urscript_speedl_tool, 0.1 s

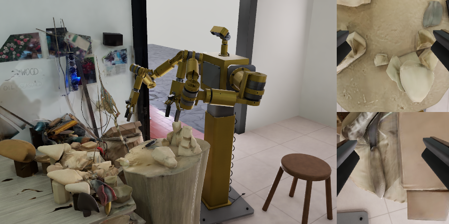R -310 813 2074, -32 94 -11, -33 0 94, 66. L 17 630 1601, -20 97 -16, -56 2 83, 81. Camera 841, 0 34 94, 100 0 0

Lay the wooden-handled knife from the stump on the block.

speedl(in_tool([0.026, -0.089, 0.084, -0.02, 0.26, 0.05]), a=5) # right
rq_move(99) # right
speedl(in_tool([0.170, -0.179, 0.016, -0.01, -0.26, 0.19]), a=5) # left
rq_move(24) # left
